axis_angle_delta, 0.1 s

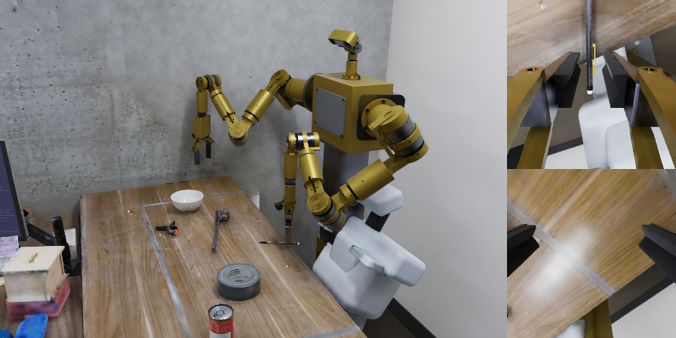R 432 -469 137, 2 0 -100, -71 -70 -1, 91. L 270 162 27, 0 0 -100, -40 -91 0, 22. Camera 939 1615 883, -32 -88 -34, -94 34 0

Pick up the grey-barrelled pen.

right position: 0.1 0.2 0.1; rotation: -0.06 -0.46 0.89 0.2
left position: 0.0 0.1 -0.3; rotation: 0.93 -0.15 -0.33 0.2; gripper: 2.2
